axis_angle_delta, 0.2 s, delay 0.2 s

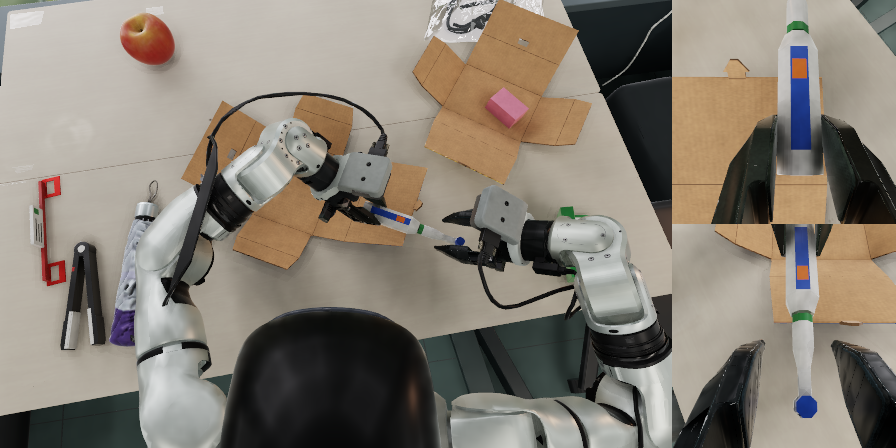R 233 -148 145, 26 72 -64, 94 -35 -2, 39. L 272 -56 125, -25 -70 -67, -94 34 0, 24. Camera 76 3 671, 31 0 -95, 0 -100 0

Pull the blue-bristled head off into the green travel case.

right position: 0.3 0.2 -0.3; rotation: -0.64 -0.20 -0.74 0.4; gripper: 4.0
left position: 0.0 0.0 0.0; rotation: 0.74 0.66 0.13 0.1; gripper: 0.9
